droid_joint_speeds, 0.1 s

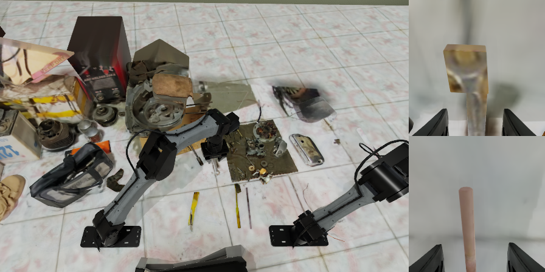R joints -63 113 76 -55 0 12, 160 -640 12, -2 2 -100, -97 -26 1, 49. L joints -49 145 130 -79 4 -61, 298 -37 17, -9 0 -100, 21 -98 -2, 42. Camera -177 18 881, 57 -2 -82, -1 -100 1

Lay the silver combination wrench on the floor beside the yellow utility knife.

[0.00, -0.01, -0.02, 0.02, 0.00, 0.00, 0.50, 0.00, -0.21, -0.13, 0.10, -0.01, 0.00, 0.62]
